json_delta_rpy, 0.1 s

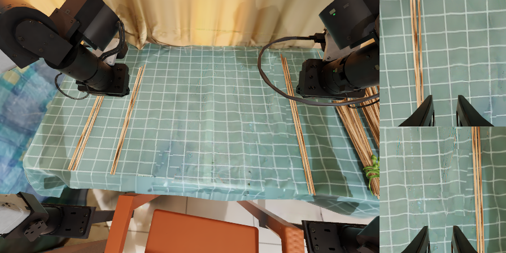R 312 -238 223, 45 -3 -89, -4 -100 1, 22. L 321 207 186, 35 -4 -94, -6 -100 2, 22. Camera 52 1 542, 43 5 -90, 6 -100 -3

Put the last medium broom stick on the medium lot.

{"left": {"position": {"x": 1.2, "y": -2.6, "z": 4.7}, "rotation": {"roll": 0.0, "pitch": -0.9, "yaw": 0.0}, "grip": 0.23}}
